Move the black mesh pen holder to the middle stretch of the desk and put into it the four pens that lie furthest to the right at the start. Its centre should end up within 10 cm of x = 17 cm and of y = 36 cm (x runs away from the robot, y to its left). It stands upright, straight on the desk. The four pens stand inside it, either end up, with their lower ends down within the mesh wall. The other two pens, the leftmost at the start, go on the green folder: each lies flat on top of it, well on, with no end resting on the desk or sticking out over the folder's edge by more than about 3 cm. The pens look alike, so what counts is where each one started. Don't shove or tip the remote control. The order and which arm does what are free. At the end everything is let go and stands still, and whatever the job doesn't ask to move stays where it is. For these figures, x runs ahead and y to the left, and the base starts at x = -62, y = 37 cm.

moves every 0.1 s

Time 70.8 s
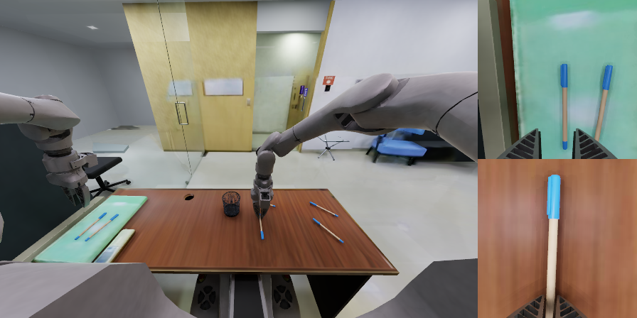C528 R526648371500600500400500506007e578518326 L332611360475597501596525490028e393496299 E500527

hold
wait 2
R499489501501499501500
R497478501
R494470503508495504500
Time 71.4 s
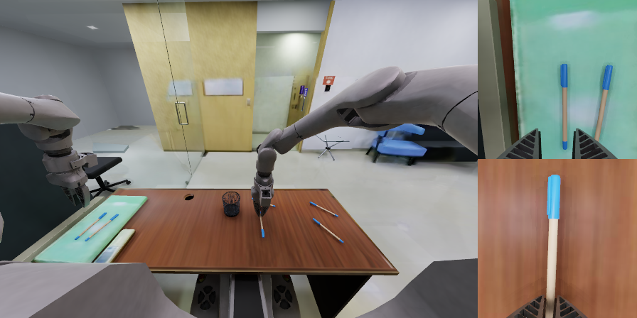C528 R525644372499600503400499504007e580514325 L332611360475597501596525490028e393496299 E500527

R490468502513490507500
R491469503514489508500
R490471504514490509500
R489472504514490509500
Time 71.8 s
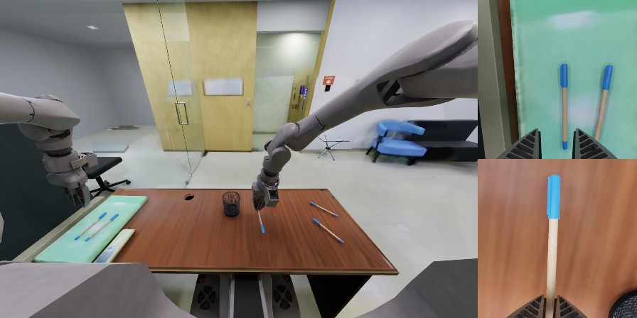C528 R522633373486597521402489487007e591502318 L332611360475597501596525490028e393496299 E500527

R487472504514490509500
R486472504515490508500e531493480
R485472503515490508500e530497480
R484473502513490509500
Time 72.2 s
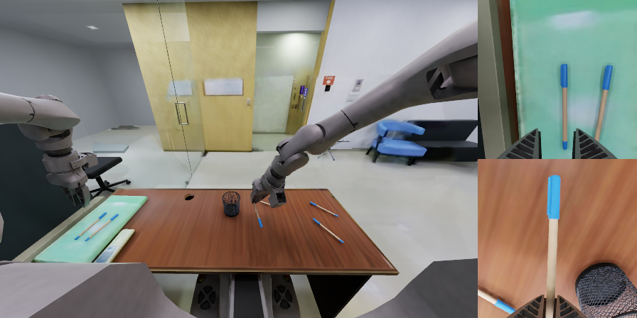C528 R516623374471588537407483468007e603499311 L332611360475597501596525490028e393496299 E500527

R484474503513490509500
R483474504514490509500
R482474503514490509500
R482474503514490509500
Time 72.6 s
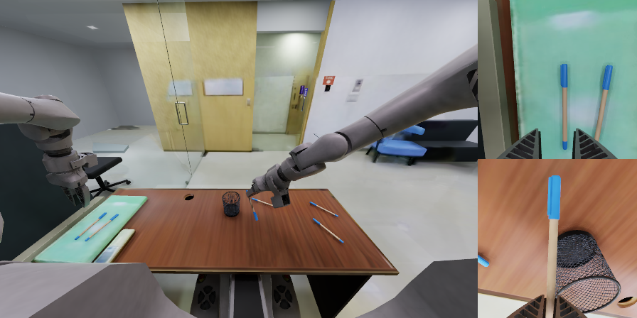C528 R510614376455575548415481450007e611500304 L332611360475597501596525490028e393496299 E500527

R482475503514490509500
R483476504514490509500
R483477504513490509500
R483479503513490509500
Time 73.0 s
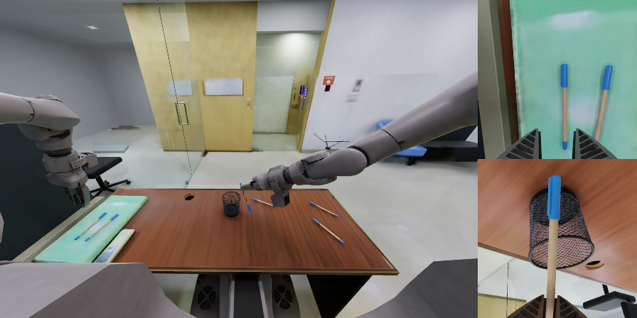C528 R502604377439558553427484433007e617505299 L332611360475597501596525490028e393496299 E500527

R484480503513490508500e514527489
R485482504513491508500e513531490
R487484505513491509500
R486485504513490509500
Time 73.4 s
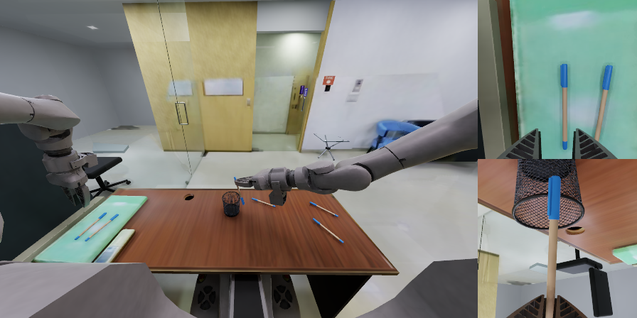C528 R496597379425540553440492421007e620514296 L332611360475597501596525490028e393496299 E500527

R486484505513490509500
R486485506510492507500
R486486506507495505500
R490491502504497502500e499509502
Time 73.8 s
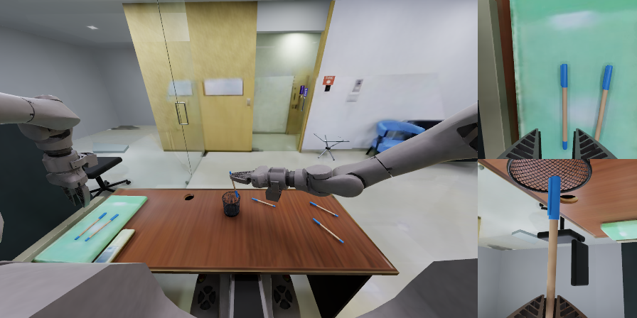C528 R490590381417526549448498414007e620520298 L332611360475597501596525490028e393496299 E500527

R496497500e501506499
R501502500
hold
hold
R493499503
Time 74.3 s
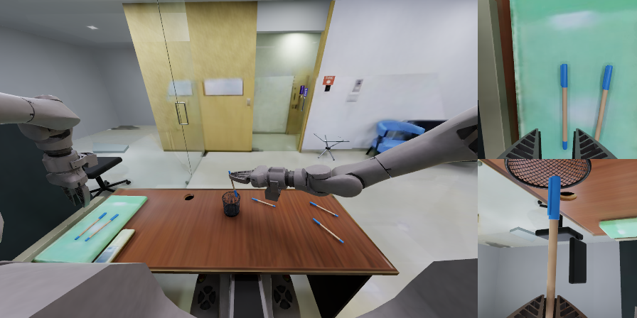C528 R489590381417526549449499414007e619522299 L332611360475597501596525490028e393496299 E500527

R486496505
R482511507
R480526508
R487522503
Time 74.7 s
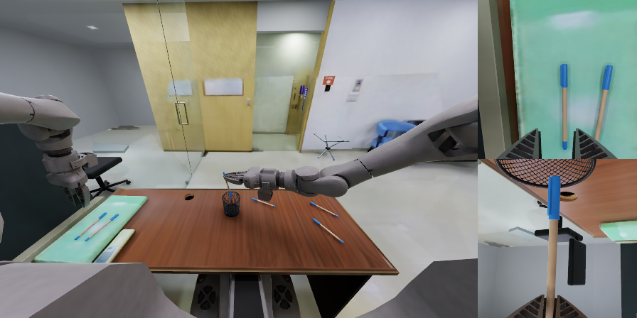C528 R483595383417526549449500414007e615525304 L332611360475597501596525490028e393496299 E500527

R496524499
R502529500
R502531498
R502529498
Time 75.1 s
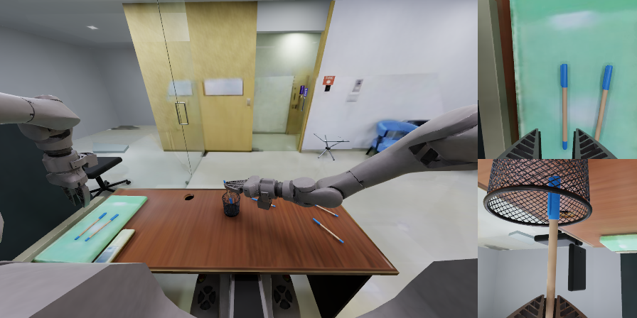C528 R484606383417527549449499414007e612532306 L332611360475597501596525490028e393496299 E500527

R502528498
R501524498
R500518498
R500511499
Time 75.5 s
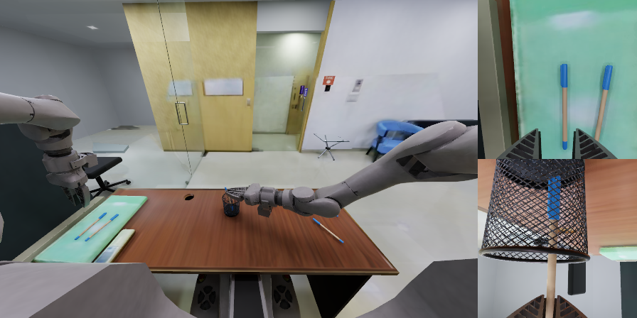C528 R485616382417527549449499414007e611538307 L332611360475597501596525490028e393496299 E500527

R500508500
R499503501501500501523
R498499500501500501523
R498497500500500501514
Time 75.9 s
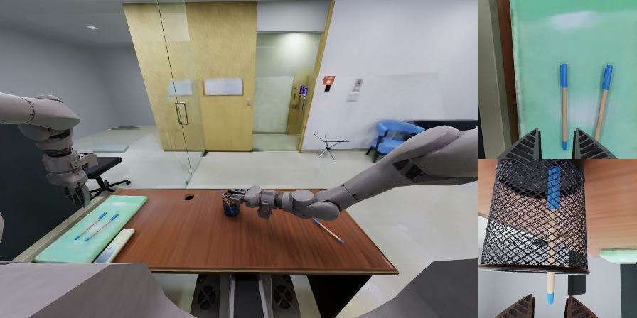C528 R485618382417527549449499414027e610540307 L332611360475597501596525490028e393496299 E500527

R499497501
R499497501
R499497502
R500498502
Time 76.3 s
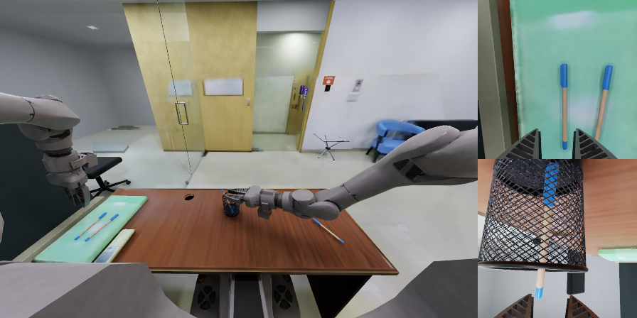C528 R484617382417526549449499414028e610539307 L332611360475597501596525490028e393496299 E500527

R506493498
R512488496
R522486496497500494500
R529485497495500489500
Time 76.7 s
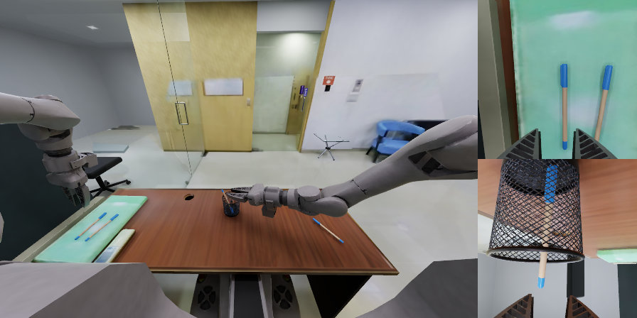C528 R490614380418531547449498414028e614533304 L332611360475597501596525490028e393496299 E500527

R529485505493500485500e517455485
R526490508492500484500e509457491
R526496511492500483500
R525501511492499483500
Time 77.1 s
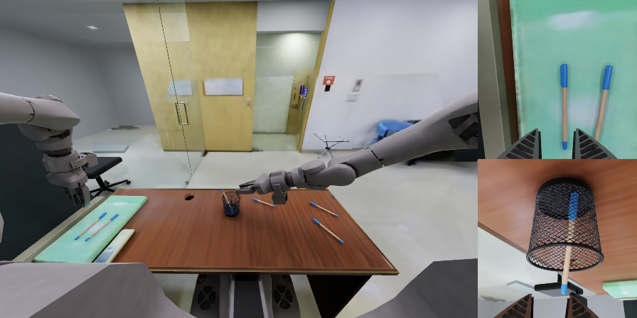C528 R500611382427554542449498414028e616516302 L332611360475597501596525490028e393496299 E500527

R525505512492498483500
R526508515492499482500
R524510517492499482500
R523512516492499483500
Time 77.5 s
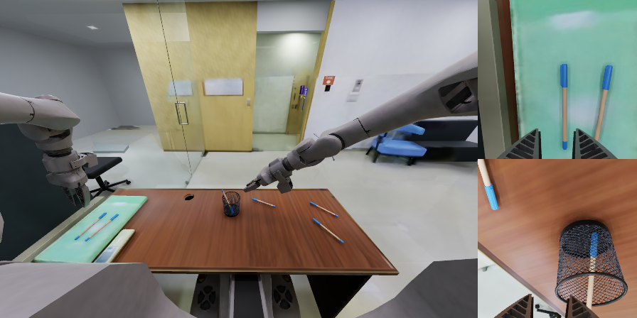C528 R510615388441574533450499414028e608505308 L332611360475597501596525490028e393496299 E500527

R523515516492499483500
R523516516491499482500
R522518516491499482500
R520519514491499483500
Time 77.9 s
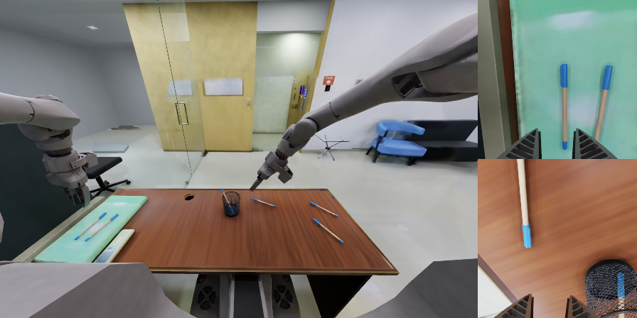C528 R519621395460589522451500413028e594501317 L332611360475597501596525490028e393496299 E500527

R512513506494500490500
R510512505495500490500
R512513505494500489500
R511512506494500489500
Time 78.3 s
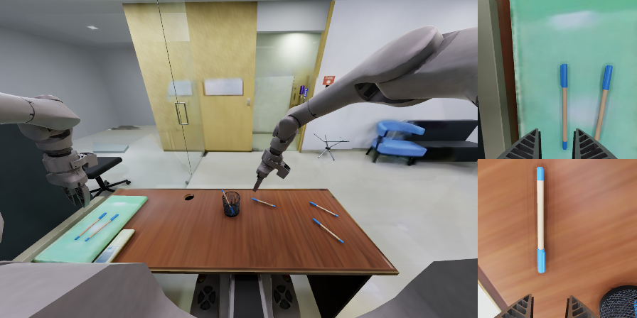C528 R522625398473595515451500413028e582503322 L332611360475597501596525490028e393496299 E500527

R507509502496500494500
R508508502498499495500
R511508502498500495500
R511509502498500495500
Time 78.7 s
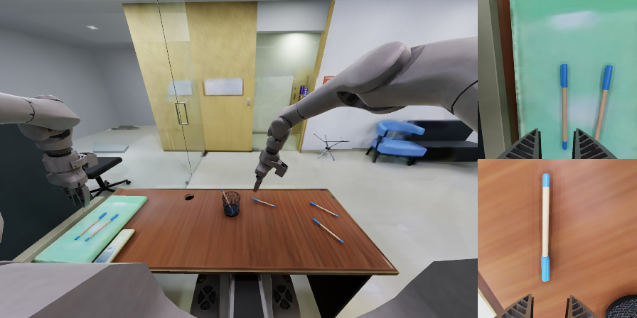C528 R524627400478597512451499413028e575506325 L332611360475597501596525490028e393496299 E500527

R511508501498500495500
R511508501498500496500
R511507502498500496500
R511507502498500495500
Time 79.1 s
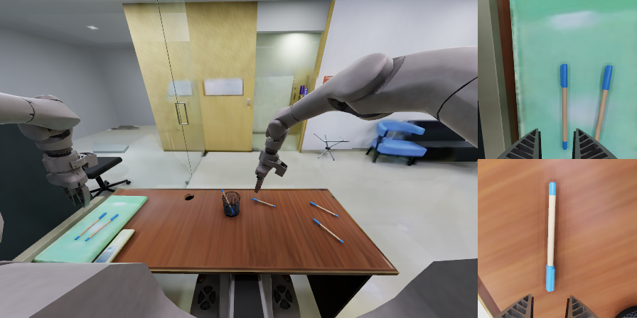C528 R526629401482598509452499412028e572509326 L332611360475597501596525490028e393496299 E500527

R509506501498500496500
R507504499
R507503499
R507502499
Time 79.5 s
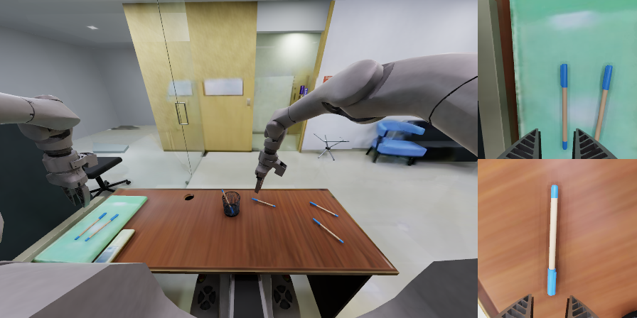C528 R526630401483598508452499412028e570511327 L332611360475597501596525490028e393496299 E500527

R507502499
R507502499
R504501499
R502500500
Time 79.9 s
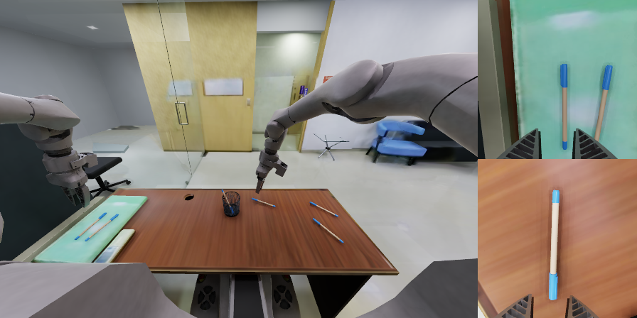C528 R527630401484598508452499413028e570511327 L332611360475597501596525490028e393496299 E500527

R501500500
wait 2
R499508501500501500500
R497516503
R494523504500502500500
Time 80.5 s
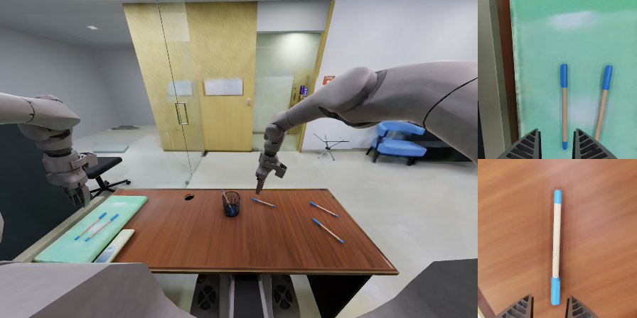C528 R527634402485599508451500413028e569514327 L332611360475597501596525490028e393496299 E500527

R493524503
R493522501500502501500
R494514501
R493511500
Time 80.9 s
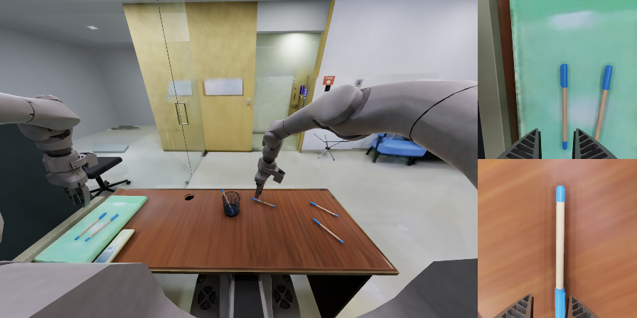C528 R527642403486599509449500414028e567521328 L332611360475597501596525490028e393496299 E500527

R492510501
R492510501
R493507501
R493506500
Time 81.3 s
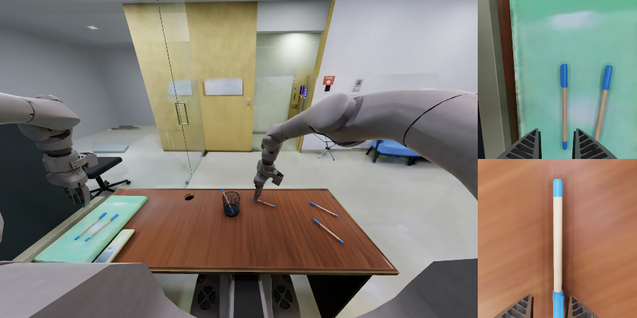C528 R526645403485599509448500414028e565525328 L332611360475597501596525490028e393496299 E500527

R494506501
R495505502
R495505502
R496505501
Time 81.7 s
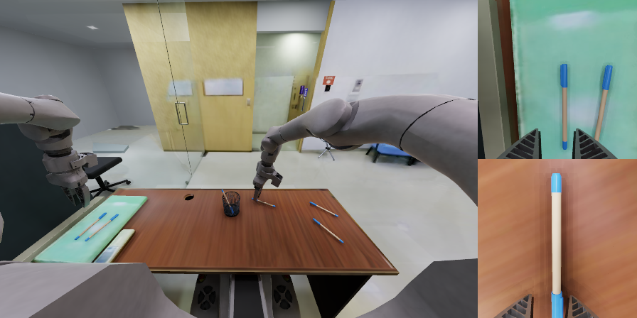C528 R525647403485599509448500415028e564527328 L332611360475597501596525490028e393496299 E500527

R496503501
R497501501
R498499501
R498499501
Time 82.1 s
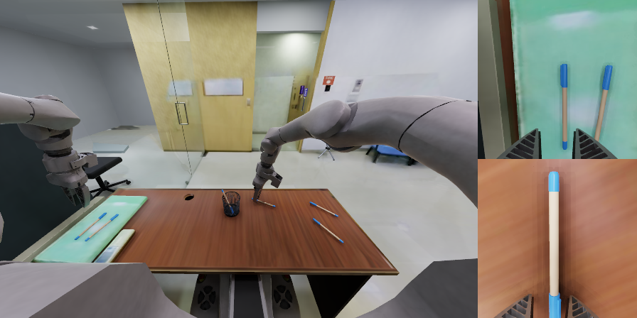C528 R525648403485599508448499414028e564528328 L332611360475597501596525490028e393496299 E500527

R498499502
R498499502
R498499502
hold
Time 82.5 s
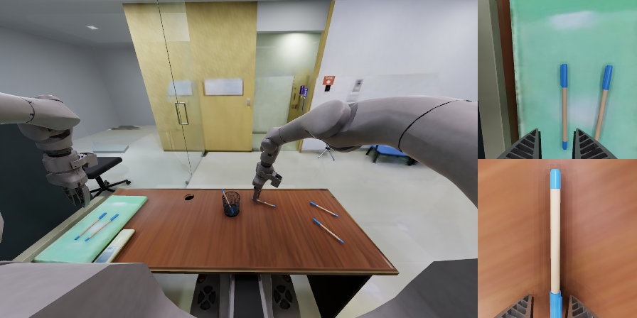C528 R524648403485598509449500414028e564528328 L332611360475597501596525490028e393496299 E500527

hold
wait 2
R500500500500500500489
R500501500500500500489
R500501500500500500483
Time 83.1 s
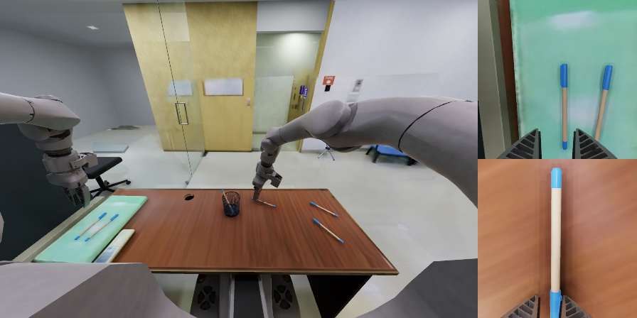C528 R524648404485598509448500414013e564528328 L332611360475597501596525490028e393496299 E500527

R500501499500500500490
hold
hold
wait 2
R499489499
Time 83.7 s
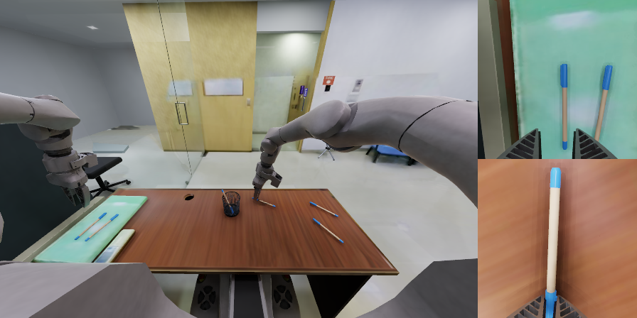C528 R524648403485598509449500414007e566526328 L332611360475597501596525490028e393496299 E500527

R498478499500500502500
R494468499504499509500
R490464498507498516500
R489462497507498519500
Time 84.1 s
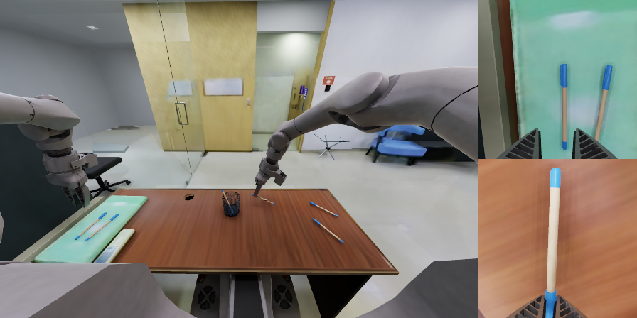C528 R522638401472595513452498412007e578515325 L332611360475597501596525490028e393496299 E500527

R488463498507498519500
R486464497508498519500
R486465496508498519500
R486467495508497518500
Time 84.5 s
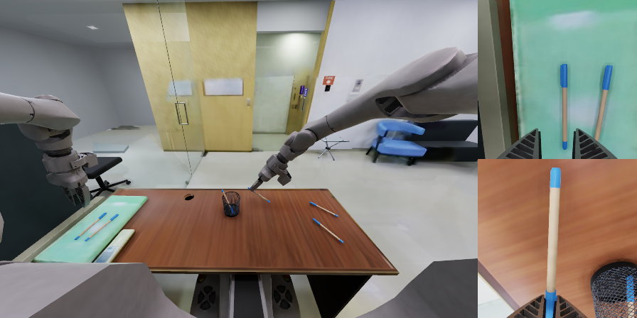C528 R516625399447582521457495410007e596510318 L332611360475597501596525490028e393496299 E500527

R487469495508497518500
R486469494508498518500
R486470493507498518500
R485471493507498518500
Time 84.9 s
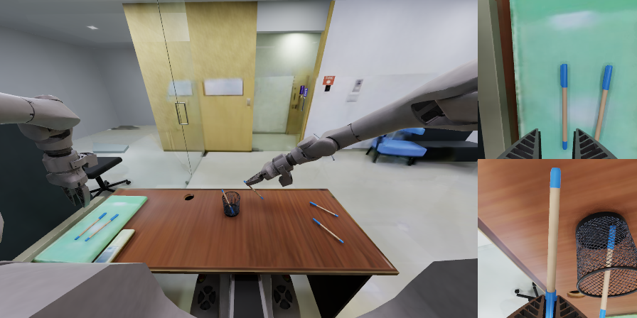C528 R510612396428564527462495408007e608514310 L332611360475597501596525490028e393496299 E500527

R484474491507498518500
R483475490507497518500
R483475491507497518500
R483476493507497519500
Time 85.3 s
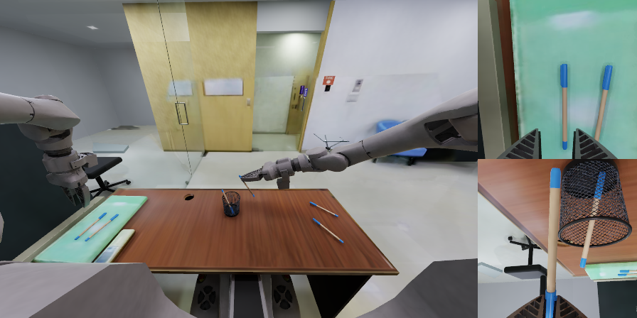C528 R502602392413541528467496406007e614523305 L332611360475597501596525490028e393496299 E500527

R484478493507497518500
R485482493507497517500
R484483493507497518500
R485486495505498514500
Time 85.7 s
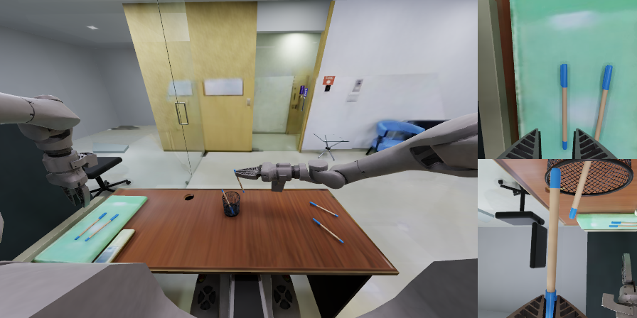C528 R496593390405516527472499404007e614535304 L332611360475597501596525490028e393496299 E500527

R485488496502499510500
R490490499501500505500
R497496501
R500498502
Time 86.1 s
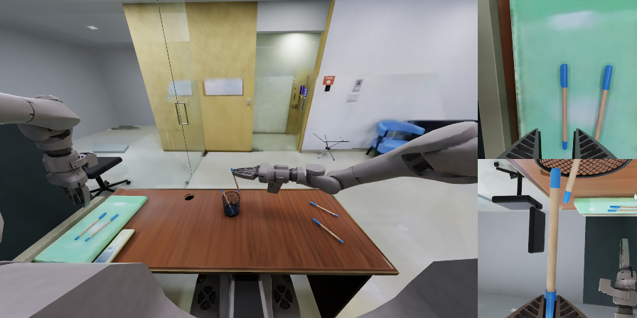C528 R493591389404509527473499404007e612539305 L332611360475597501596525490028e393496299 E500527

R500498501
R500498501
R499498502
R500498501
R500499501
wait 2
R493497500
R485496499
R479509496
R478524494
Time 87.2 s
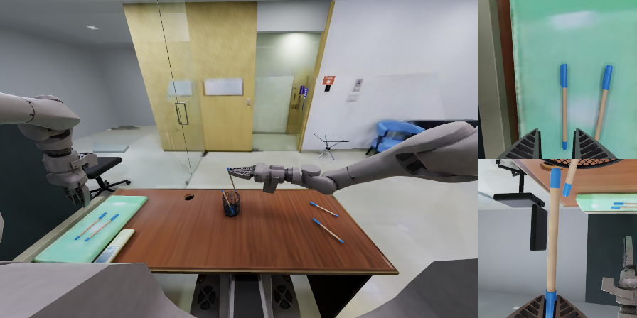C528 R487592390404508528472499404007e610540307 L332611360475597501596525490028e393496299 E500527

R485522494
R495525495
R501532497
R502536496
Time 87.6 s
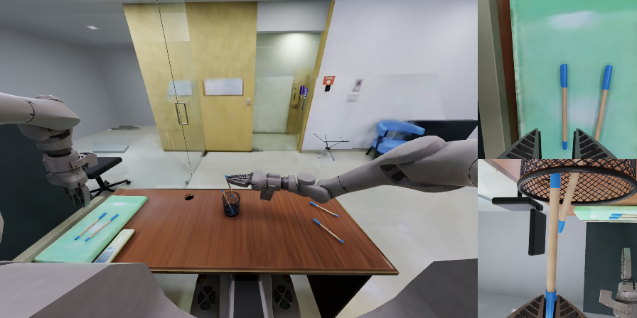C528 R486602389404509527472499404007e606547308 L332611360475597501596525490028e393496299 E500527

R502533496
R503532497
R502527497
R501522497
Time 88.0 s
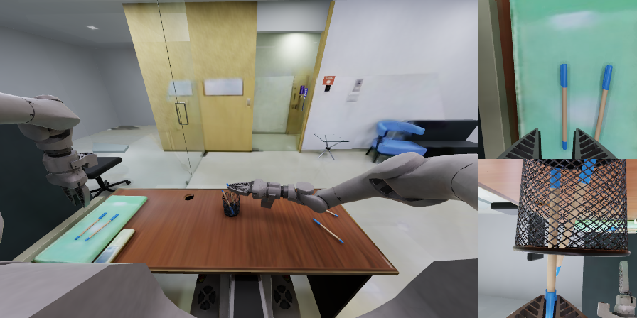C528 R487613388404509527473499404007e602556307 L332611360475597501596525490028e393496299 E500527

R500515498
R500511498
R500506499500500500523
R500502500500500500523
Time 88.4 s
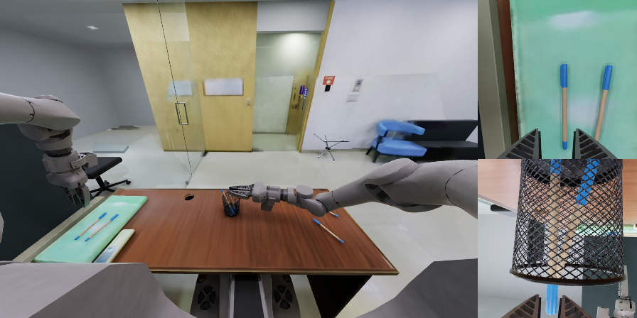C528 R487617387404509527473499404021e601559307 L332611360475597501596525490028e393496299 E500527

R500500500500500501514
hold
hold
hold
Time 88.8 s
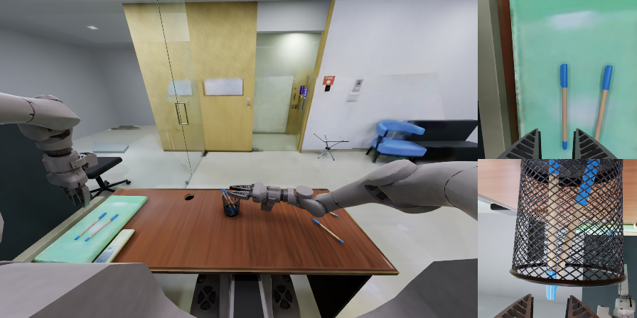C528 R487617387404508527473499404028e601559306 L332611360475597501596525490028e393496299 E500527

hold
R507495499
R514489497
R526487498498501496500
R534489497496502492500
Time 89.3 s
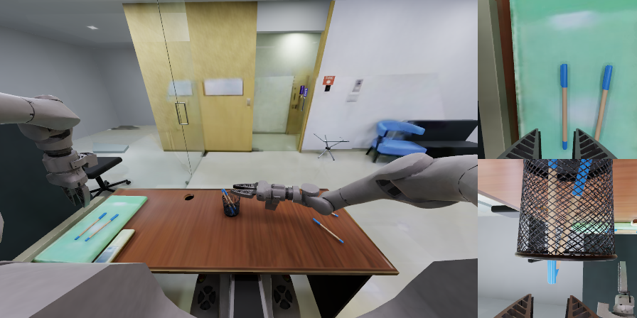C528 R493613386405512528472497404028e606553305 L332611360475597501596525490028e393496299 E500527

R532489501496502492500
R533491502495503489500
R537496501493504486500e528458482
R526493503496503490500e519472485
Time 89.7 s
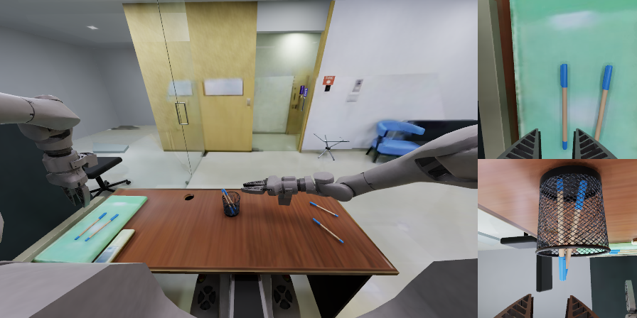C528 R506611386409527530467494406028e617537300 L332611360475597501596525490028e393496299 E500527

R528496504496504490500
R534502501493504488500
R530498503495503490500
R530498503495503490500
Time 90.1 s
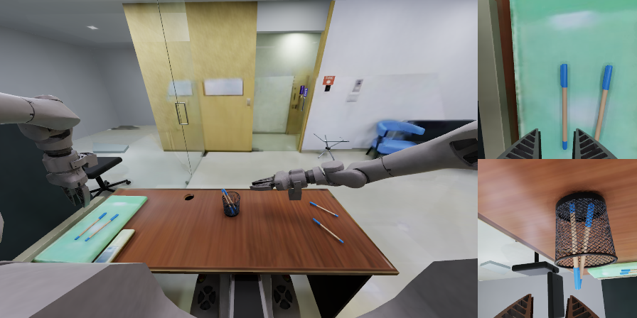C528 R517611387415542532461491408029e621527295 L332611360475597501596525490028e393496299 E500527

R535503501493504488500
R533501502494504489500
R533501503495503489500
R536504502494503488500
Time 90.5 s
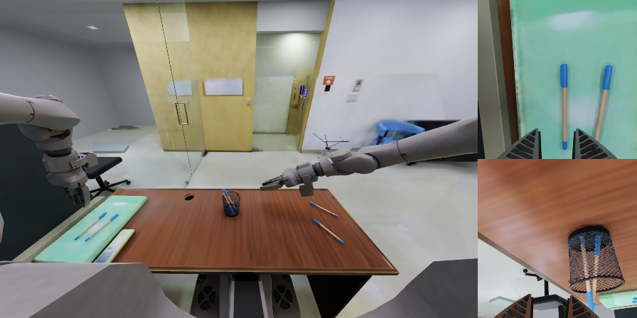C528 R530612387424558531456489411029e623519292 L332611360475597501596525490028e393496299 E500527

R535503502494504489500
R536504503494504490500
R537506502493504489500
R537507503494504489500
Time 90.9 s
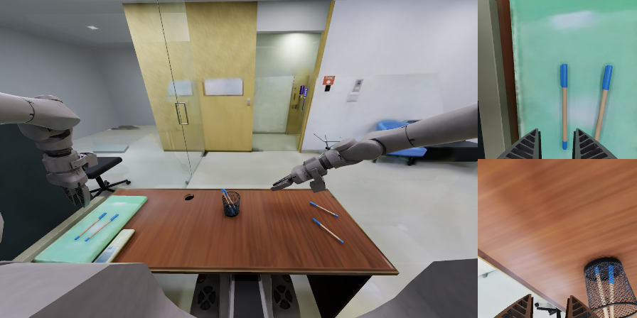C528 R544614388435571529449489415029e623513292 L332611360475597501596525490028e393496299 E500527

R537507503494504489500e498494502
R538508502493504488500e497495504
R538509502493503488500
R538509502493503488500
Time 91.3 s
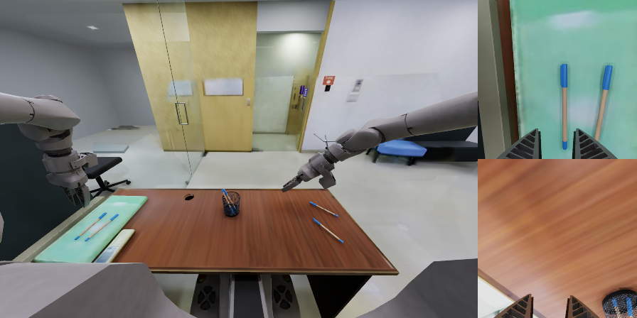C528 R559618388448582524443488418029e621510294 L332611360475597501596525490028e393496299 E500527

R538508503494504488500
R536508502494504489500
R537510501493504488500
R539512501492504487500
